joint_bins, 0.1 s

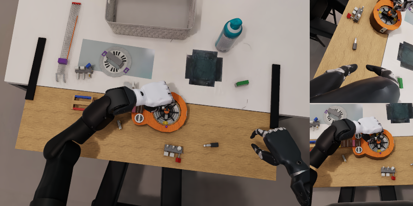R joints -22 -84 29 -10 4 -6 11, 395 -332 173, 6 53 -85, 91 31 26, 17, tips -16 97 166, -15 140 177, -33 104 137, -39 104 115, -53 104 115. L joints -58 14 -40 23 33 -17 -41, 479 -40 88, -42 -26 -87, 43 -90 6, 8, tips 41 113 146, 40 153 143, 50 116 106, 63 116 91, 86 113 82. Camera 297 -33 1038, 20 3 -98, 14 -99 0

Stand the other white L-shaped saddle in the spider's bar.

128 128 128 128 128 128 128 83 128 128 128 128 128 128 128 128 128 128 128 128 128 128 128 128 128 128 128 128 127 128 0 128 128 128 128 128 128 128 128 128 128 128 128 128 128 128
